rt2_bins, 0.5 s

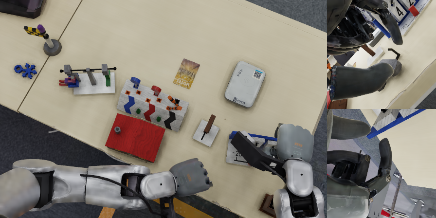R 484 -155 114, -2 1 -100, 87 50 -2, 16, tips -40 152 33, -11 166 83, -19 121 31, -40 123 35, -59 115 34. L 292 -20 39, 23 6 -97, -65 75 -11, 33, tips 44 -119 89, 41 -157 121, 16 -111 61, -1 -116 67, -23 -112 66. Camera 140 -5 1228, 25 13 -96, 47 -88 0

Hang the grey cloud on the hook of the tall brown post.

0 128 128 128 128 128 128 175 128 128 128 128 128 128 128 128 128 128 128 128 128 128 128 140 138 114 128 126 127 146 128 128 128 128 128 128 128 128 128 128 128 128 128 128 128
